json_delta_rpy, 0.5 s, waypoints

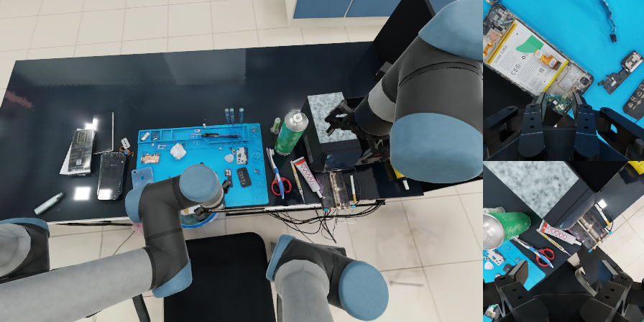R 320 -398 289, -4 0 -100, -67 -74 3, 85. L 243 -62 37, 0 -1 -100, 67 -75 1, 32. Camera 138 -138 755, 31 -2 -95, -7 -100 0

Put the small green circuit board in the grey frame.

{"left": {"position": {"x": 0.0, "y": 0.3, "z": -8.6}, "rotation": {"roll": 0.2, "pitch": 0.1, "yaw": 0.0}, "grip": 0.06}}
